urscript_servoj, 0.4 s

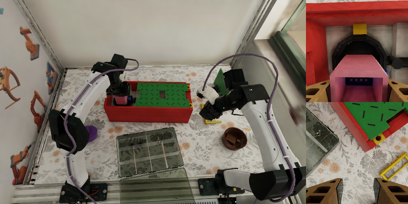R joints 4 75 81 -75 -21 -42, 265 -225 236, 30 38 -88, 77 -64 -1, 35. L joints -23 114 112 -70 -6 -16, 416 144 168, 30 -4 -95, -9 -100 1, 54. Camera -102 16 879, 54 -3 -84, -5 -100 1
servoj([0.0777, 1.3091, 1.4111, -1.3094, -0.3671, -0.7292]) # right
rq_move(159) # right
servoj([-0.4058, 1.9955, 1.9495, -1.2286, -0.1030, -0.2827]) # left
rq_move(107) # left

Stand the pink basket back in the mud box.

rq_move(155) # right
servoj([-0.3996, 1.9949, 1.9462, -1.2021, -0.1057, -0.2844]) # left
rq_move(220) # left
